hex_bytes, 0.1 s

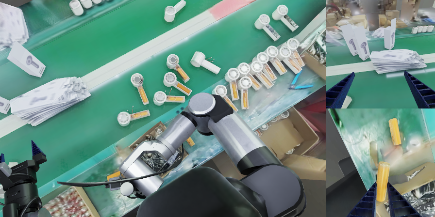R -95 922 -41, -18 98 -12, -19 9 98, 22. L -513 783 67, -44 28 85, 90 6 44, 103. Camera 1023, 0 96 27, 100 0 0

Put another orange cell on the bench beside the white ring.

80480C7DB80580080AFFF800800800800800800000
